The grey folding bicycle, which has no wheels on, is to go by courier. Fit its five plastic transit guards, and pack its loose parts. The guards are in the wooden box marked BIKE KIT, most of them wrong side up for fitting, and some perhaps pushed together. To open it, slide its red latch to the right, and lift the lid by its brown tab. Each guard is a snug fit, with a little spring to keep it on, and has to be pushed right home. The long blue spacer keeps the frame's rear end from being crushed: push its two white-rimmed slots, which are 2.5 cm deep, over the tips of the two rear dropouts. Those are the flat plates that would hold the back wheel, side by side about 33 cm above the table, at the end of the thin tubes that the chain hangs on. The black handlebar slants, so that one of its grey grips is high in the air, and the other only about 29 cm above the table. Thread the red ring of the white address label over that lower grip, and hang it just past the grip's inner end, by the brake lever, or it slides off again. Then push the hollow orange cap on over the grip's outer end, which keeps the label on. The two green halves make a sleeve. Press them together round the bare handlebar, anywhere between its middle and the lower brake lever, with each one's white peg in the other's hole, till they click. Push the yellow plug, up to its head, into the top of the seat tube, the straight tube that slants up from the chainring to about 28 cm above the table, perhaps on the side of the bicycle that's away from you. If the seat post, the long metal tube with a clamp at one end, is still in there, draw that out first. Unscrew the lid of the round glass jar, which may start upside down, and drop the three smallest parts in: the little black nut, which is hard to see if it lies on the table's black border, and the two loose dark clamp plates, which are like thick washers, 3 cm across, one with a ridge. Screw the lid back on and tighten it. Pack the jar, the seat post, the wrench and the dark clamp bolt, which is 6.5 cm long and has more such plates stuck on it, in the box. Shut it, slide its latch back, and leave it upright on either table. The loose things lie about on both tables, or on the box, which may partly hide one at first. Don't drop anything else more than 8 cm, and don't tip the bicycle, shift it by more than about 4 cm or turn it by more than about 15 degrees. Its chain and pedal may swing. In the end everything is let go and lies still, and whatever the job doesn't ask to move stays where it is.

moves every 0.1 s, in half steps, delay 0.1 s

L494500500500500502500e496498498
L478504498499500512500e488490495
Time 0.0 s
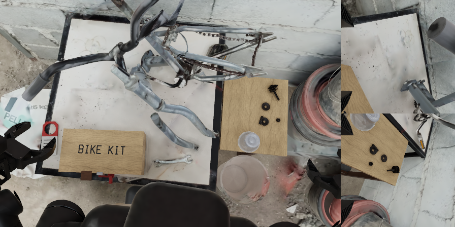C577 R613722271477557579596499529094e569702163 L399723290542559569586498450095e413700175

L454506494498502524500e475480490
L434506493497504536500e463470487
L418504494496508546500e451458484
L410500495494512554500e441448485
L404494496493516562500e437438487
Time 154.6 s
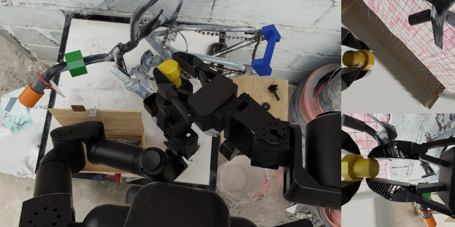C577 R493625304435534568425490434039e614609237 L498632298493408538423481439029e426700268

R500502500500500500461
R500502500500500500461
L500500500500500500534
L500500500500500500534
L500500500500500500530
L500500500500500500513
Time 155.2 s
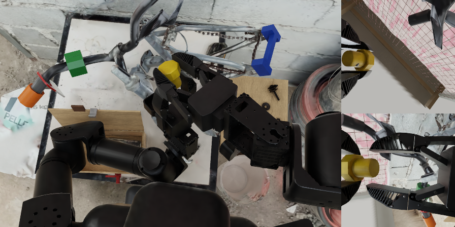C577 R493626304435534568425489434040e614609237 L498632298493408538423481439058e426700268

hold
hold
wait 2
L498500496502500504500e490496501
L497504488505500516500e462486503
L492510479508500531500e428472502
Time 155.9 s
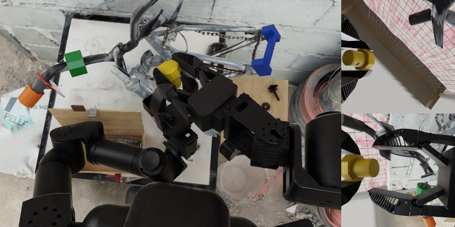C577 R493626304435534568425490434040e614609237 L498632297497407536424478438061e421698268

L482514473509498541500e402458500
L474516472508496547500e388444491
L466518477504492546500e387436481
L457516483501488542500e396434472
L457512489497488536500e410438467
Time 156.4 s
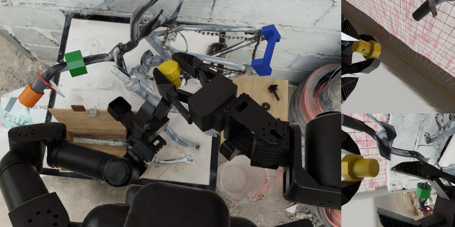C577 R493626304435534568425490434040e614609237 L490636291532411533442455432061e398687265

L462506493496488526500e432450469
L474502496499492514500e460468479
L490502499500498506500e483486491
hold
hold
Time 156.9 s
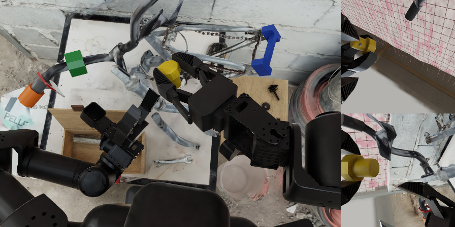C577 R493626304435534568425490434040e614609237 L485637290541416536452447430061e387678261

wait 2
L492482495510498499500e500496504
L477440480539490491500e505486516
L456390452577480484500e511472533
L441364413610472477500e514454545
L434370370639468471500e516438553
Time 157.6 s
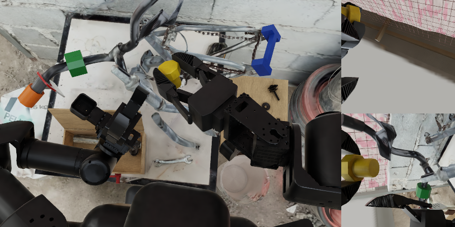C577 R493626304435534568425490434040e614609237 L476618279529404493459494409061e388671265

L442412343661464469500e518422556
L458470344675460468500e518406552
L481522380679456468500e517396541
L503550442675454470500e514390529
L519548512667450473500e511388515
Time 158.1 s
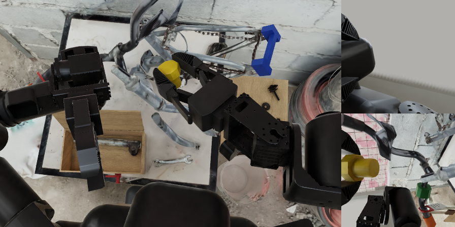C577 R493626304435534568425490434040e614609237 L468616245535498406496600497061e391650276

L525516566651448474500e508394503
L519474594628450474500e506406494
L509444593604456476500e505424488
L500434572576468480500e503442488
L497450542541482485500e503466492
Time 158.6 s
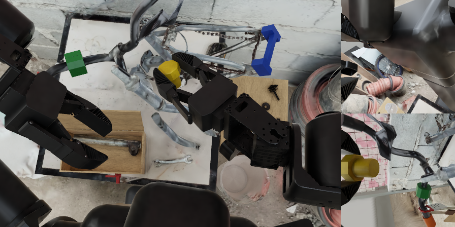C577 R493626304435534568425490434040e614609237 L472612266571564470492550586061e393629276

L499478516515492493500e500488496
L500494504
hold
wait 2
L513502517496494504500e508496505
L543512564483474515500e525488516
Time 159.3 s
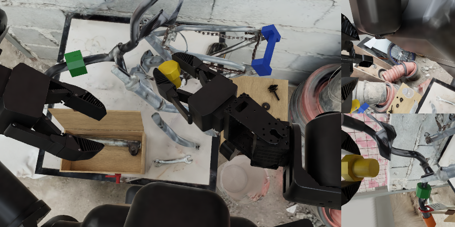C577 R493626304435534568425490434040e614609237 L472609269573564477488545589061e395625276

L575530616468454526500e542482525
L585546647464442529500e552478528
L573552644470442528500e548478524
L544540600482458519500e533484515
L517518541493484508500e514494505
